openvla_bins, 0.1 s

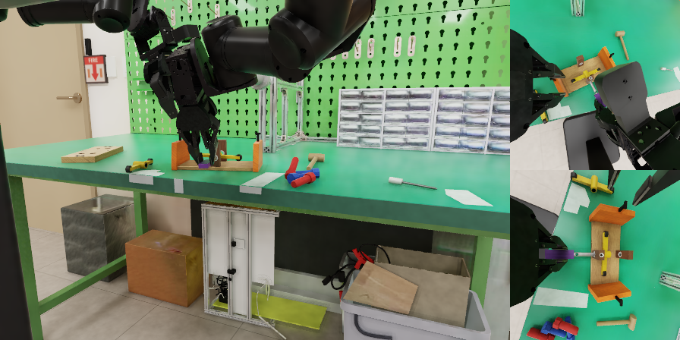R -112 -27 786, 10 83 55, 99 -4 -12, 22. L -192 -146 869, 33 93 15, -53 31 -79, 32. Camera 172, 0 -98 -19

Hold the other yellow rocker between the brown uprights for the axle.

128 128 128 128 128 128 0 122 128 126 134 140 135 76
